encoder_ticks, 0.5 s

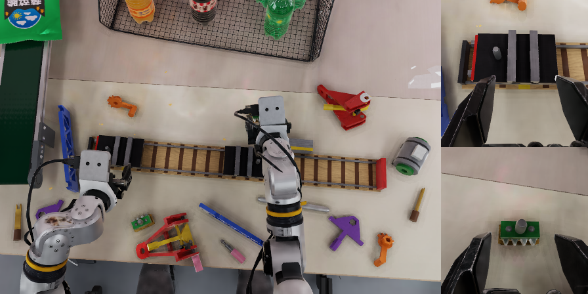R joints -46 -5 -4 11 3 69 2, 427 -114 40, 71 9 -70, 13 -99 0, 55. L joints -16 43 10 -29 -96 72 56, 300 192 75, 72 -4 -69, -4 -100 1, 51. Camera 139 -29 850, 26 1 -97, 3 -100 0
1522,1995,1997,2171,2083,2830,2067,55,1869,2536,2158,1715,959,2869,2691,51

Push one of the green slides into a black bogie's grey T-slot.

1494,1991,1997,2295,2085,2735,2075,54,1869,2536,2158,1715,959,2869,2691,52
